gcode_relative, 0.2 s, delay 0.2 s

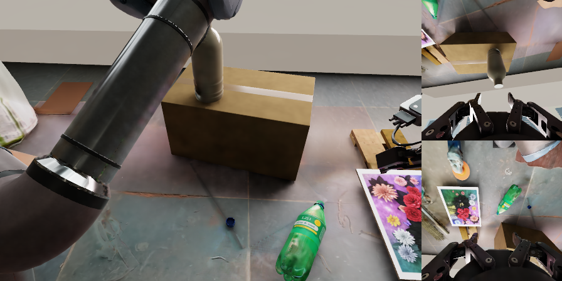R 370 -358 426, 47 -2 -88, 2 100 -1, 88. L 749 56 640, 71 -17 -68, 29 95 6, 70. Camera -8 -3 866, 72 6 -69, 3 -100 -5

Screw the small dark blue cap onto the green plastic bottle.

T2 G91 G1 X-7.7 Y-19.8 Z-52.2 A3.8 B3.2 C-5.0 S69.5
